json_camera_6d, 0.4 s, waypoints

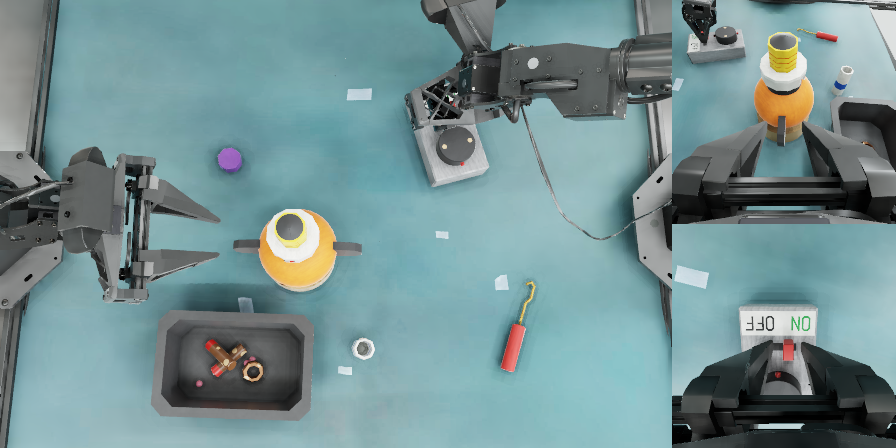R 154 -158 781, -12 -6 99, 96 -26 10, 27. L -144 14 645, 89 9 45, 2 97 -24, 34. Camera 781, 2 -20 -98
{"right": {"position": [0.154, -0.158, 0.781], "rotation": [-0.247, -0.965, -0.088, 0.962, -0.255, 0.096], "gripper": 0.027}, "left": {"position": [-0.144, 0.014, 0.645], "rotation": [0.462, -0.224, -0.858, 0.025, 0.971, -0.240], "gripper": 0.034}}

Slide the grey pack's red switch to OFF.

{"right": {"position": [0.143, -0.152, 0.789], "rotation": [-0.243, -0.967, -0.070, 0.966, -0.248, 0.075], "gripper": 0.026}, "left": {"position": [-0.144, 0.014, 0.645], "rotation": [0.462, -0.226, -0.858, 0.025, 0.970, -0.242], "gripper": 0.034}}
